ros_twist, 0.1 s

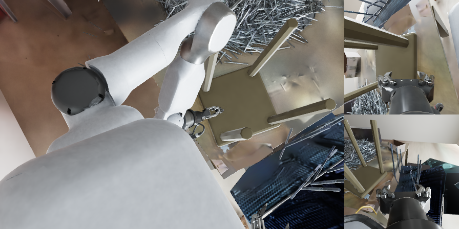R 301 -316 755, 78 24 -58, 29 -96 -1, 88. L 343 77 566, 67 -13 -74, -72 14 -68, 88. Camera 96 -2 1627, 9 15 -98, 87 -50 0

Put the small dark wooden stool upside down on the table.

right_twist: {linear: {x: 0.000, y: 0.000, z: 0.000}, angular: {x: 0.00, y: 0.00, z: 0.00}}
right_gripper: {position: 0.088}
left_twist: {linear: {x: 0.004, y: 0.003, z: 0.002}, angular: {x: 0.00, y: 0.00, z: 0.00}}
left_gripper: {position: 0.088}
